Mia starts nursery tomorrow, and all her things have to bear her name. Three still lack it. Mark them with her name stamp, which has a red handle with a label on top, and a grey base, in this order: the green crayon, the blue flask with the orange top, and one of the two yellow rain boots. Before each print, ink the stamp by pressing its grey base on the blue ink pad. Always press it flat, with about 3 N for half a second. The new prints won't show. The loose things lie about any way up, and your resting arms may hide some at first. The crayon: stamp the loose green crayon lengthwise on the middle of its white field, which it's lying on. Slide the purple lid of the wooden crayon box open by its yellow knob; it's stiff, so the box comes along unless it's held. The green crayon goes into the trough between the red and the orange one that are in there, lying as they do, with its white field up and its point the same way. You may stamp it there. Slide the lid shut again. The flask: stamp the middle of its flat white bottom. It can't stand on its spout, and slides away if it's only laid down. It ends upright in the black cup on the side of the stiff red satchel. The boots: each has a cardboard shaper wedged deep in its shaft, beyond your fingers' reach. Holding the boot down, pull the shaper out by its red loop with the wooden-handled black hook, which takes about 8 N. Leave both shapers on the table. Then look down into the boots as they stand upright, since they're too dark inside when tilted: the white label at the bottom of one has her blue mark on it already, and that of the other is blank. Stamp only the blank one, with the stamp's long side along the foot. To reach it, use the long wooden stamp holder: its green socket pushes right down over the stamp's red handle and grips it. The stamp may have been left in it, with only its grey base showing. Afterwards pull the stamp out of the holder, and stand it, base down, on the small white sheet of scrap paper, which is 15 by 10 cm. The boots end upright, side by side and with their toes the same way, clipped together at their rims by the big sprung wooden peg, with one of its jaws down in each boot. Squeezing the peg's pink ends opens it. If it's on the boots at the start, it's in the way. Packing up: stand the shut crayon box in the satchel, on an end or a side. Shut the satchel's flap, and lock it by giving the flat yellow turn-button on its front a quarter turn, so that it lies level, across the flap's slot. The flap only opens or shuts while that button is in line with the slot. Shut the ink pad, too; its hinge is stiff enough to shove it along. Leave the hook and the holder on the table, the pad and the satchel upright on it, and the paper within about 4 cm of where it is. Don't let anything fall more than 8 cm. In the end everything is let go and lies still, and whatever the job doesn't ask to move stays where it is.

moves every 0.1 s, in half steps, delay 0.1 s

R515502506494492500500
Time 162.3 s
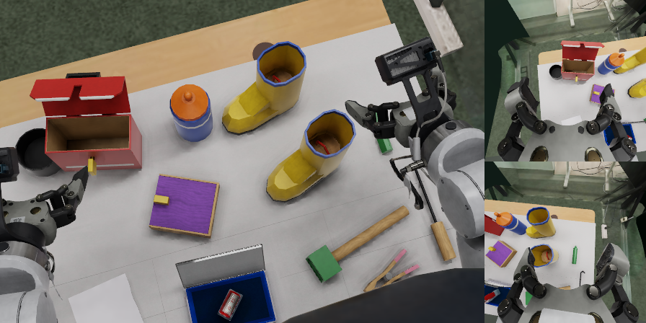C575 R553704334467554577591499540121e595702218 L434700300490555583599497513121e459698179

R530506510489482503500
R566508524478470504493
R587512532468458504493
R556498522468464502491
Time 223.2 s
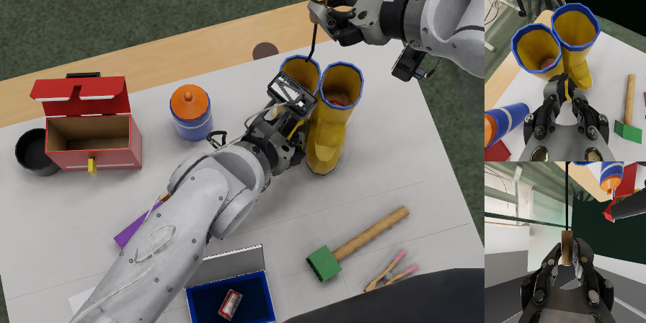C575 R526685350434563541449504414021e628646273 L526736327555561558575496434000e448685226

R496502499
hold
hold
hold
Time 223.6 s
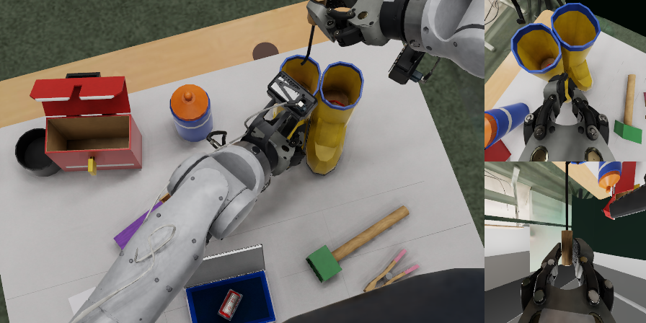C575 R525686350433563540449501414021e628648273 L526736327555561558575496434000e448685226

R499504498501506502490 L498510499
R497512497501510504490 L498520499501502502500
R498544493 L494540498
R499570496 L495552496499504502500
R501588496e491548489 L495548495
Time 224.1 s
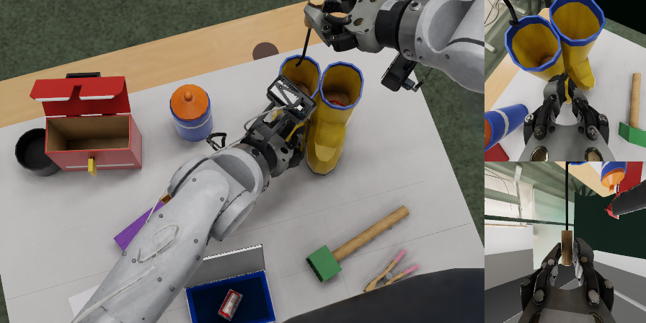C575 R524690350434560544445500416021e628651272 L526740327555560558574497433000e449685226

R499586496e487552488 L497534497
R497584495 L501520498
R499584496 L501514498
R499562489 L501508498
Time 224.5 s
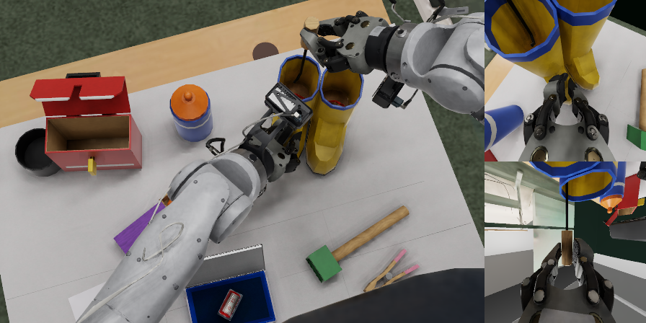C575 R525706350434561544445500416021e626658270 L526746327555561557574497433000e451685226

R497544481 L501504498
R493518479e501518488
R494506478e503514488
R494498484
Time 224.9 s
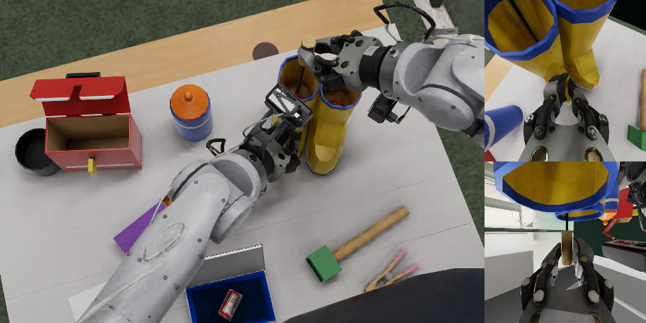C575 R524714346434561543445500416021e626661269 L526746327555561557574497433000e451685226

R497500489
hold
hold
hold
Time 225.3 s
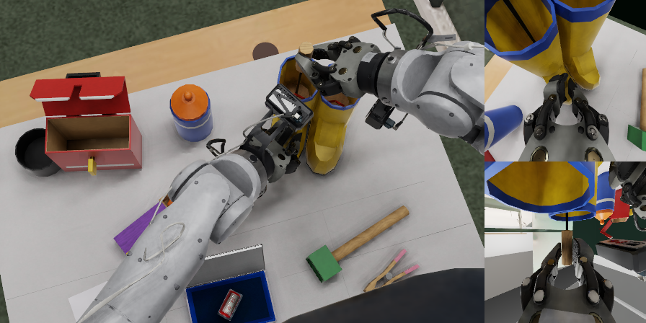C575 R523714344434561543445500416021e626662268 L526747326555561557574497432000e451685226

hold
hold
L498504499
L498504499
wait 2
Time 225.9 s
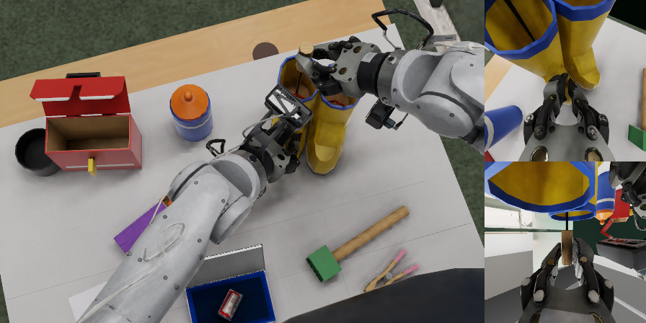C575 R524714344434561543445500416021e626662268 L526747326555561557574497432000e451685226

L500516500
L500520500
L497522497
L491520493
L490520491
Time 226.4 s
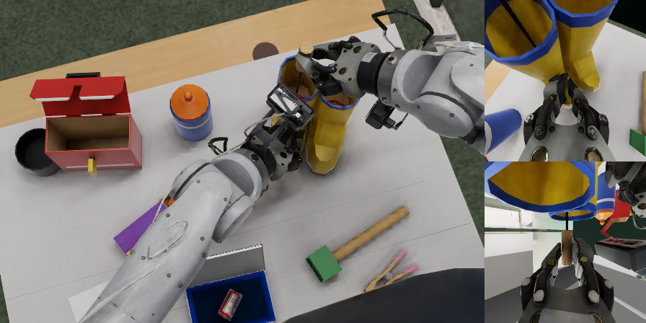C575 R524714344434561543445500416021e626662268 L527747328556559558573497432000e452685227

L490520491
L490520491
L490522491
L490522491
L490522491
L490522491
L490520491
L490520491
L490520491
L490518491
L490518491
L490518491
L490518491
R500494500 L490520491
R502490501 L490520491
R501480502 L490522491
R501474502 L490522491
R499468502 L490522491
